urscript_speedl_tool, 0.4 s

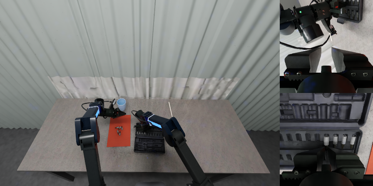R 42 989 477, 1 99 11, -100 0 6, 6. L -113 796 508, 86 46 20, -50 82 27, 22. Camera 1016, 0 74 67, 100 0 0

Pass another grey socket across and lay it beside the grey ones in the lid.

speedl(in_tool([0.001, -0.001, 0.001, 0.00, 0.00, 0.00]), a=5) # right
rq_move(190) # right
speedl(in_tool([0.000, 0.000, 0.000, 0.00, 0.00, 0.00]), a=5) # left
rq_move(188) # left
